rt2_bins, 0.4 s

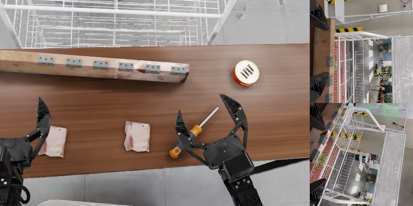R 396 -213 244, 95 28 -11, 30 -93 23, 96. L 425 183 207, 98 -4 -18, -4 -100 -1, 87. Camera 154 3 976, 30 -15 -94, -7 -99 14

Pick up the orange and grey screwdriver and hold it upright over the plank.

0 114 129 108 54 154 157 30 151 115 104 130 172 123 79
